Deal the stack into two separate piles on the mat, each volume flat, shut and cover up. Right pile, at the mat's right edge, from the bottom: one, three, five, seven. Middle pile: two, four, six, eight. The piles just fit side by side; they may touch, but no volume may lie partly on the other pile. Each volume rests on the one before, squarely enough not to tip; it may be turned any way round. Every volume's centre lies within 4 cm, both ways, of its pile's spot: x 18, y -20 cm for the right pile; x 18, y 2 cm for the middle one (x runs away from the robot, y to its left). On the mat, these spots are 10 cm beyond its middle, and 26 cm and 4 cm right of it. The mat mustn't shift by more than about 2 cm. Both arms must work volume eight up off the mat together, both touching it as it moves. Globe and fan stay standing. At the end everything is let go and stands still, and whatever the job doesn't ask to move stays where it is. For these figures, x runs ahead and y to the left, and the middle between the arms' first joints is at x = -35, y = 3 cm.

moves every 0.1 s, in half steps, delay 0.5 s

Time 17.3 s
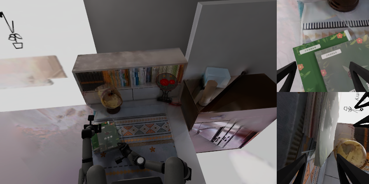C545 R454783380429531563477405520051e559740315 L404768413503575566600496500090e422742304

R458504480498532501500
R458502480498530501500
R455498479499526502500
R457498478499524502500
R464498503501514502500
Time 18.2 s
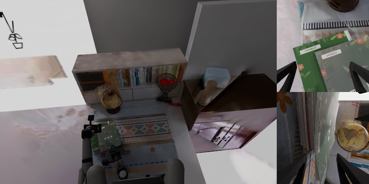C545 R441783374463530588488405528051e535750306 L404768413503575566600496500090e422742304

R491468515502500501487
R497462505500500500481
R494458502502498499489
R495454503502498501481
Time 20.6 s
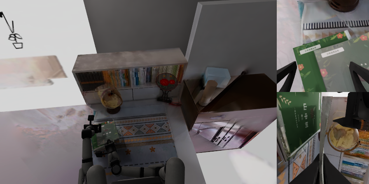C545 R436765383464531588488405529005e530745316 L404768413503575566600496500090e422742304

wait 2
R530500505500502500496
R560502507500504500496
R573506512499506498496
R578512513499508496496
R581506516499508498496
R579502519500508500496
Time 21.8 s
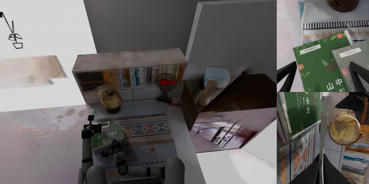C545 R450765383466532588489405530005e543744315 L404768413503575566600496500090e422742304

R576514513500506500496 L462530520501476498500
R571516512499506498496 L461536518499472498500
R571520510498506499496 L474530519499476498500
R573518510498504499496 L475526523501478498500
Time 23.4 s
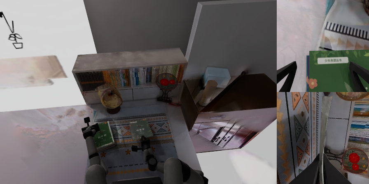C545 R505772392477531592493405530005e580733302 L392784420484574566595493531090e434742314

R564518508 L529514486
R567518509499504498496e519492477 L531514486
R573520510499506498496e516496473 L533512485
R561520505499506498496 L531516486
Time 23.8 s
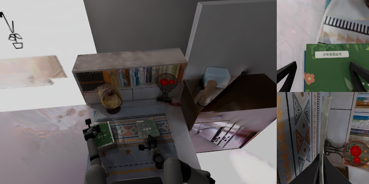C545 R518773395480531593494405530005e586728300 L394786418483573566595494531090e436744311

R555526498496504499496 L533514483
R568522507498506499496 L539510484
R558512510501506496496e507502480 L535516485
R532516504e498520476 L531514486
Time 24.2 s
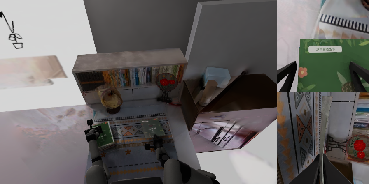C545 R531775397482529594494404529005e590725297 L399786416483573566595494531090e438747309

R504528493 L535508485
R502534493494502502496 L544516480
R514532498496504499496 L544516480
R510528499497502497514e484532477 L537512482
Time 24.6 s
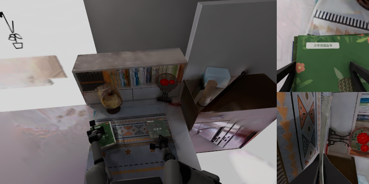C545 R542778399486530594495405529005e592724294 L404786414483573567595494531090e442749306

R508528498499500496512e482536472 L537514482
R505532495498502499525 L531512486
R504542491494502500516 L529512486
R508542492493502498524 L518498489
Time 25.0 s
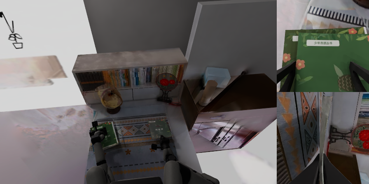C545 R542782398486531594497405531005e590728291 L410786412483573567595494531090e445751304

R506538492496500499516e482526478 L510486491e516500504
R506536490496500499524e481530474 L502474493e513498509
R510538489494502500517 L499460498
R512530476493502498509 L486458504498508501500
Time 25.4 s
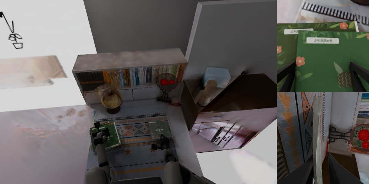C545 R542784398486529595496404528030e587733288 L414786410484573567595493531090e448753302

R514516465495502497500 L478454510501516502500
R515512453495502497500e507498455 L466452513501524504500
R516508452e505500449 L468454512499528504500
R515502446493500498500 L463452516500532506500
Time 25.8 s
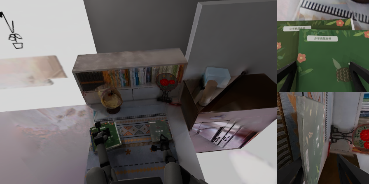C545 R542788398485528595497404528060e585736285 L416783408485575565595493531090e447752303

R510492444493500498500 L459452519500536506500
R483494459495500497500 L471474510499522504500
R451506471495498497500e481520476 L488488503499508504500
R452510482494498500500e476526479 L506502500
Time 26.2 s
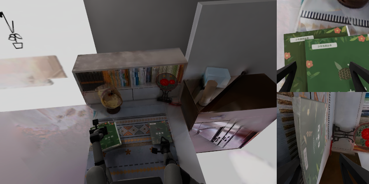C545 R544787392487527595497404527060e586736280 L411774411494574567599494516090e437749303

R451508486494498502500 L506502500
R444512484495498497500 L504500501
R438510483 L506502500
R442504490498498499495 L504502499
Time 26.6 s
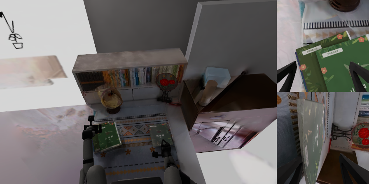C545 R539785384485528595495404528060e588734275 L405768413502574567600497501090e423743304

R438504491498496499495
R433508489
R465512495495500497500
R464512495e485510514
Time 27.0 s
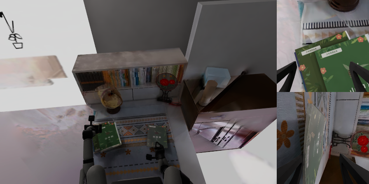C545 R527785380483530594495404529060e582739273 L405768413502575567600497500090e423743304

R450512492495498497500e480514518
R429510488496494499500
R461512494495498497500
R461518492493500496500
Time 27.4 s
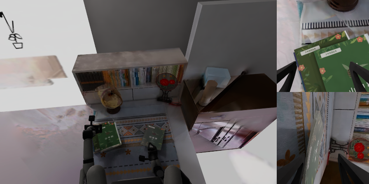C545 R514783378480528594496404528056e576744273 L405768413502575567600497500090e423743304

R447518489495498495500
R428518484494496500500
R433518489493498498500 Le489496497
R432516493493498498500e458518521 Le489494497
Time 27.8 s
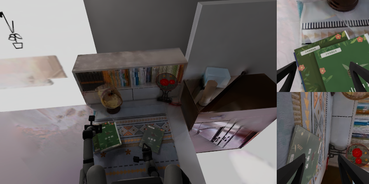C545 R503782377477528593495404527056e571747275 L405768413502575567600497500090e423743304

R436516494495496497500e460514523 L496500501
R437516496495496497500 L496498501
R434518494495498497500
R431518489493496498500
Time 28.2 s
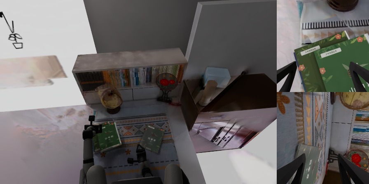C545 R490782375476528593494404527056e564751276 L406768413504575566600496499090e423743304

R465518495493498498500e478504520 Le496498499
R494516500495500497500e503496526 Le496498499
R477518498497500495500
R475520492495498495500e484502517 Le499500498
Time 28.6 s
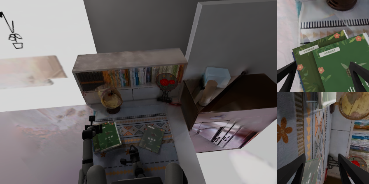C545 R476783374473528592493404527056e556754280 L406769412503575566600496499090e422743303

R483516492e495498520 Le500500500
R474516496
R479518497e482500519 Le498500499
R458516488496496499500
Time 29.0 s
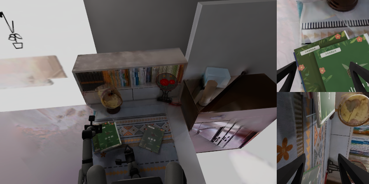C545 R470783374472528592492404527056e552755284 L406768413502575567600497500090e421742303

R481516497e486500516 Le498500499
R462516498
R472512497e478500518 Le500500500
R481514492e491496521 Le500500500
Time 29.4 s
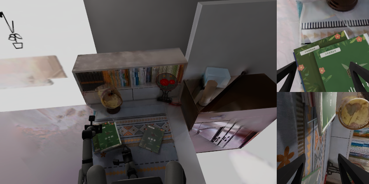C545 R464783373471529591492404528056e549755288 L406768413503575566600497500090e421742303

R477514498495498497500
R479518497e483498515 Le500500500
R462514489
R476516494
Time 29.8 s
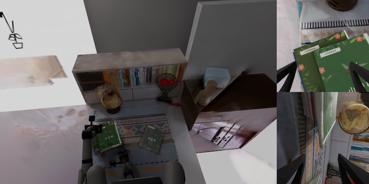C545 R457784372470529591491404527056e544755291 L406768412503575566600497500090e421742303

R471518493495498497500
R484518494e486498508 Le498498499
R479520491
R478518493
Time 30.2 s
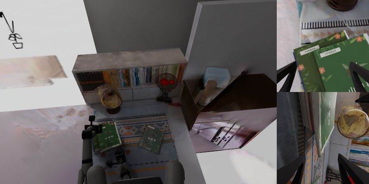C545 R453783372469528591491404527056e540755294 L406768413503575566600497500090e421742303

R484514496e484498510 Le498500499
R488514493
R486516495
R486516495
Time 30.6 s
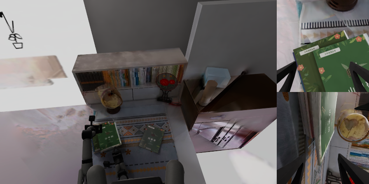C545 R448783372468529590490404527056e536754295 L406768413503575566600497500090e421742303

R488514495498498499500
R492516494
R496520493e496498507 Le498498499
R494518493
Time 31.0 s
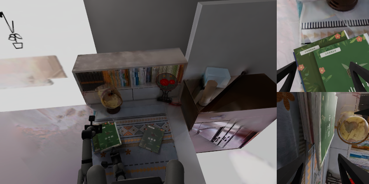C545 R444784371468529590490404527056e534754297 L406768413503575566600497500090e421742303

R493514496
R493514498
R495516497
R501516496
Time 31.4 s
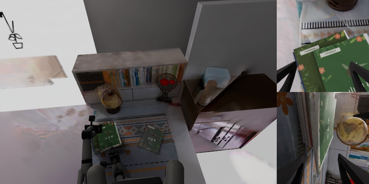C545 R442784371467528590490404527056e532754297 L406768413503575566600497500090e421742303

R503516495
R503516495
R503516495
R503518495
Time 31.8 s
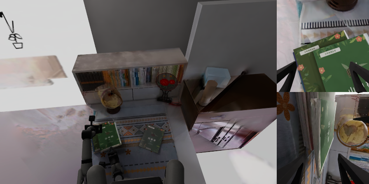C545 R440783371466528590490404527056e530754298 L406768413503575566600497500090e420742303

R503514495
R503508497
R501506498
R501504498
R501504498
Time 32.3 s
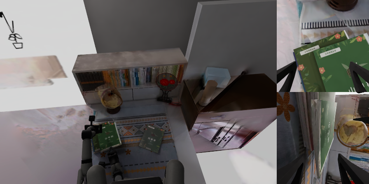C545 R440784371466529590490404527056e530754298 L406768413503575566600497500090e420742303

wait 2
R529498499486504504500
R555494498475506509500
R570490500473508509500
R573494504475508507500
R571494504473508507509
R571494504473508509509
R573496510475510509510
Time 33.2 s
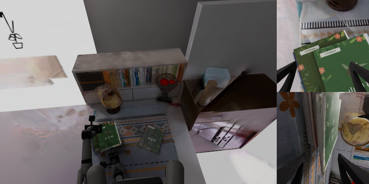C545 R445784370468537587494407537056e535753297 L406768413503575566600497500090e420742303

R575498511475510507505
R572500508473508507508
R573496510475508509506
R575498509475510509508
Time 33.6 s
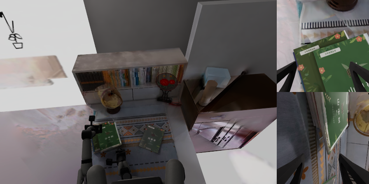C545 R458783369469552580502416555063e547752297 L406768413503575566600497500090e420742303

R572500508473510507505e554476502
R574504505471508508505e554474502
R577502509471508510500
R551494512485506506500
